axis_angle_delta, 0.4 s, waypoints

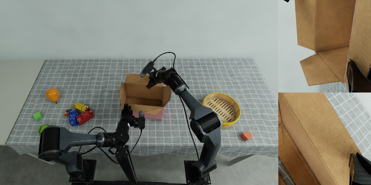R 453 -62 212, 62 27 -73, 68 -64 35, 0. L 269 62 176, 91 -4 -42, -42 2 -91, 3. Camera -154 -21 939, 57 3 -82, 2 -100 -2

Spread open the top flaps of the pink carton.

right position: -1.0 -0.5 2.3; rotation: 0.65 0.45 -0.62 0.8
left position: 0.0 -0.3 1.1; rotation: -0.29 0.96 -0.07 3.7; gripper: 0.0
